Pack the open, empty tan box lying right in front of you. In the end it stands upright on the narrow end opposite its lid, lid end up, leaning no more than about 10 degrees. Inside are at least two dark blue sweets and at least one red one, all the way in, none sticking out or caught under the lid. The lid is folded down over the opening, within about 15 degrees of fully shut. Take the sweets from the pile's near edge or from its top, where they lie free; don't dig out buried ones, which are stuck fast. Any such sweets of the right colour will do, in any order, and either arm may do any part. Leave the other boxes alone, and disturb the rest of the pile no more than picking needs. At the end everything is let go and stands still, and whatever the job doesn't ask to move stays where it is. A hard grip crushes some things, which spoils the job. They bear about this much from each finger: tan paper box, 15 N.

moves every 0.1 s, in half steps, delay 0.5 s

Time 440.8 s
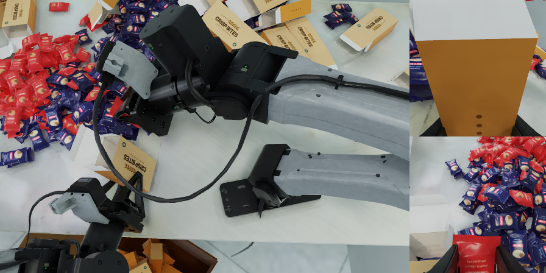C564 R465608316420558513519505598029 L464633296523516596589456487039

R504490499506492516500
R502490499507492514500
R501486496507492514500
R495482495507494514500
R493480494505494512500
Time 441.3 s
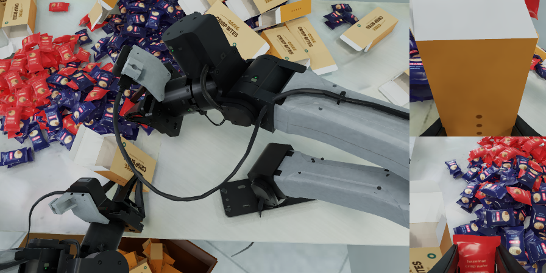C564 R467610317417554511517505598029 L464633296523516596589456487039

R493480494505496512500
R493480496506496510500
R493480496506496510500
R495484497504496507500
R497490497503498505500
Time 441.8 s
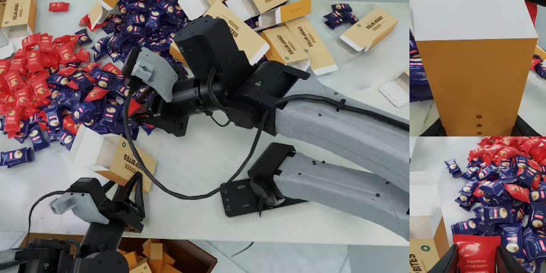C564 R469612318415552511516505599029 L464633296523516596589456487039

R499496498
hold
hold
hold
hold
